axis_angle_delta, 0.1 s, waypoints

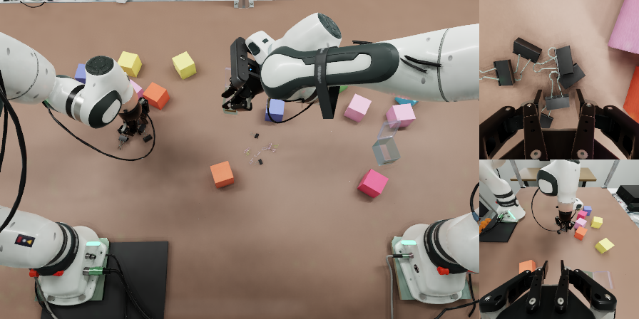R 381 60 243, -3 64 -77, 100 4 0, 33. L 416 372 13, 1 0 -100, 90 -44 1, 46. Camera -95 17 1036, 35 1 -94, 0 -100 -1

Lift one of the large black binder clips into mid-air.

right position: 0.1 0.0 0.0; rotation: 0.34 -0.54 0.77 0.4; gripper: 3.3
left position: -0.2 -0.1 0.4; rotation: 0.24 0.97 0.06 0.5; gripper: 4.5
